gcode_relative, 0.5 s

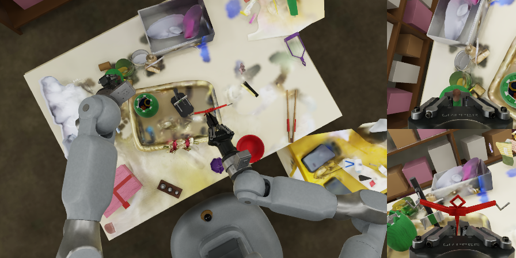R 550 -208 157, 90 -4 -43, -18 -94 -30, 6. L 786 -1 238, 49 -20 -85, -87 -19 -46, 13. Camera 469 -108 1263, 5 -3 -100, -47 -88 0

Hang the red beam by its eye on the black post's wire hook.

T1 G91 G1 X14.3 Y33.2 Z4.2 A-11.7 B-3.9 C10.8 S0.0
T2 G91 G1 X0.0 Y0.0 Z0.0 A0.0 B0.0 C0.0 S0.0
